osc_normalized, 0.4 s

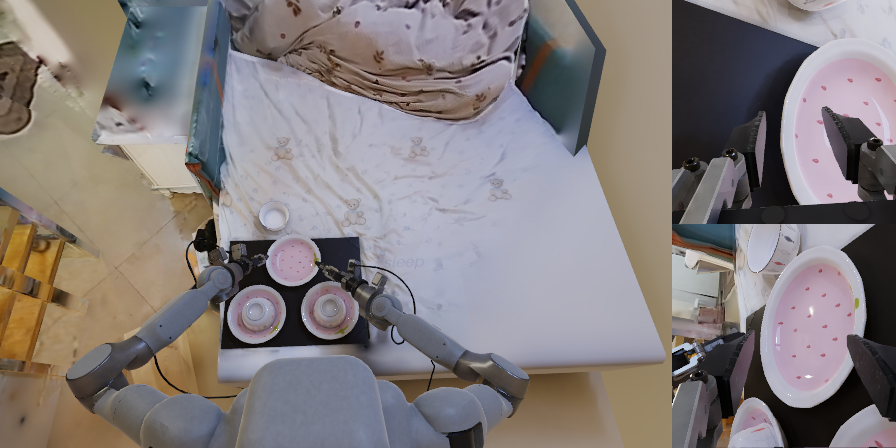R 487 -5 122, 61 65 -46, -2 -57 -82, 62. L 538 213 76, 50 -32 -80, 16 -88 45, 37. Camera 60 -20 1367, 43 -3 -90, -4 -100 1

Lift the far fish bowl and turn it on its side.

[0.016, -0.104, 0.313, 0.655, 0.029, 0.214, -0.47, 0.579, 0.072, 0.020, 0.304, -0.162, -0.127, 0.16]
